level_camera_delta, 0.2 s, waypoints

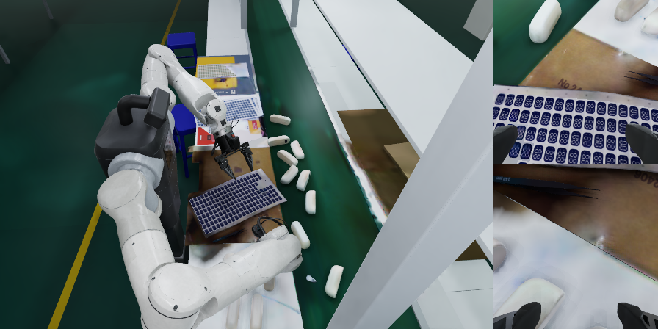R 44 921 509, -19 87 46, 85 -9 51, 52. L -17 857 810, 42 71 -57, -81 0 -59, 73. Camera 995, 0 71 71, 100 0 0

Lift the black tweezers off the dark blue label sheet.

R467503548493445493499 L500500500500500500501
